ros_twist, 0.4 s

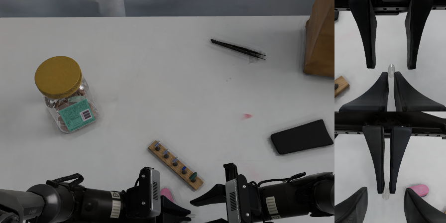R 211 18 81, -7 89 -45, 100 8 1, 38. L 209 48 74, 8 -84 -54, -100 -9 -2, 6. Camera -15 21 881, 48 7 -87, 5 -100 -5

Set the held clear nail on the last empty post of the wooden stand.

right_twist: {linear: {x: 0.028, y: -0.052, z: -0.011}, angular: {x: 0.05, y: 0.11, z: -0.38}}
right_gripper: {position: 0.039}
left_twist: {linear: {x: 0.016, y: 0.010, z: 0.002}, angular: {x: 0.02, y: 0.00, z: 0.16}}
left_gripper: {position: 0.002}
